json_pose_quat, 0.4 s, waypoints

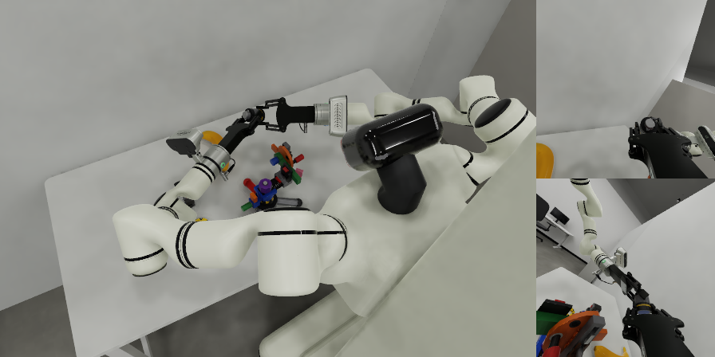R 437 23 292, 48 88 -2, 70 -37 61, 35. L 438 54 302, 50 -87 0, -71 -40 58, 45. Camera -176 348 1035, 48 -27 -83, -49 -87 0
{"right": {"position": [0.437, 0.023, 0.292], "rotation": [0.144, -0.460, -0.544, -0.686], "gripper": 0.035}, "left": {"position": [0.438, 0.054, 0.302], "rotation": [0.524, 0.689, -0.153, 0.477], "gripper": 0.045}}

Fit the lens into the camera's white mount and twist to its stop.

{"right": {"position": [0.437, 0.022, 0.294], "rotation": [0.144, -0.461, -0.542, -0.687], "gripper": 0.000}, "left": {"position": [0.435, 0.062, 0.302]}}
